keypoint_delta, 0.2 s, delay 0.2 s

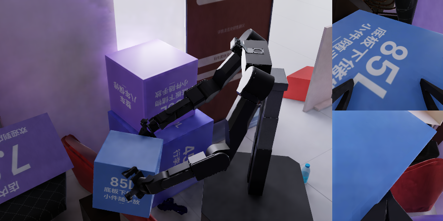R -158 1238 1531, -79 48 -37, -51 -20 84, 0. L -180 1245 1214, -72 42 55, -40 -90 17, 99. Camera 1825, 0 56 83, 100 0 0

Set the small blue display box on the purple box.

R505467475503488484501489483 L498479526508482513499495511
